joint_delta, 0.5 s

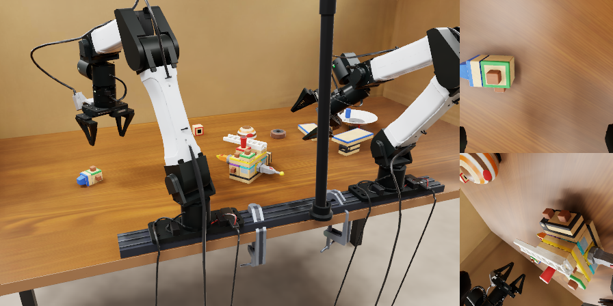R joints 5 55 28 -23 -38 95, 238 -120 134, 44 66 -60, -81 0 -59, 96. L joints 23 113 96 -70 -4 -12, 353 403 119, 2 7 -100, 55 -83 -5, 94. Camera -722 420 517, 87 -30 -40, -33 -95 -1

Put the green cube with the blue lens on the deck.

R500500500500500500501 L578533499522529600501
